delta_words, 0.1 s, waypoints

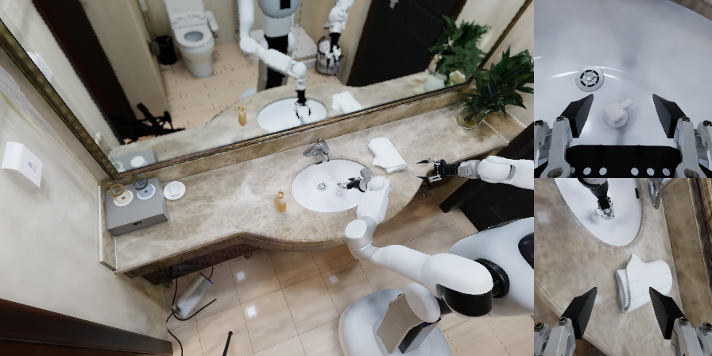R 730 1039 752, -50 71 50, -8 -61 79, 65. L 442 1269 833, -28 74 61, 90 -1 43, 75. Camera 1217, 1 83 56, 100 -1 0

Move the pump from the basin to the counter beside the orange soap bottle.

R right 0 tipaway 0 open 1 L right 1 down 5 near 1 tipnear 1 cw 1 tipleft 1 open 1
